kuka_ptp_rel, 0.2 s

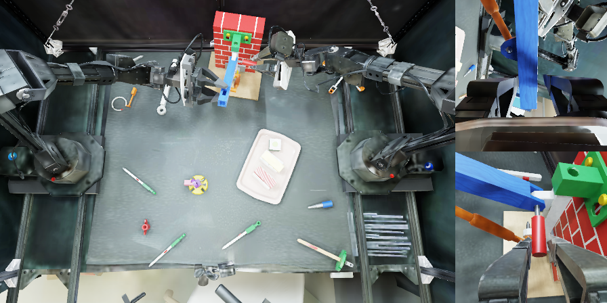R joints -49 -3 40 -81 -27 52, 265 -98 173, 26 83 -49, 96 -19 19, 13. L joints 38 14 32 57 -64 -145, 154 -8 220, -20 -98 1, 34 -6 94, 29. Camera -165 -10 877, 23 -1 -97, -1 -100 1

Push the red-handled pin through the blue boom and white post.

R: PTP_REL {A1 0.43, A2 0.54, A3 -0.92, A4 -1.08, A5 0.72, A6 1.18}
R: GRIP(0.0)
L: PTP_REL {A1 0.08, A2 -0.17, A3 0.11, A4 0.05, A5 -0.02, A6 -0.09}
L: GRIP(28.2)
